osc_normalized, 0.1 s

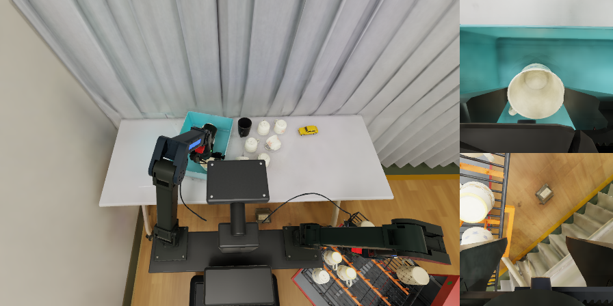R 11 -431 -25, 27 18 -95, 58 76 31, 78. L 349 131 75, 0 0 -100, 19 98 0, 65. Camera -84 23 993, 47 0 -88, 0 -100 0

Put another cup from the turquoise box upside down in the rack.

[0.060, 0.027, 0.043, 0.053, 0.027, -0.018, -0.89, 0.007, -0.006, 0.039, -0.054, -0.020, -0.009, 0.45]
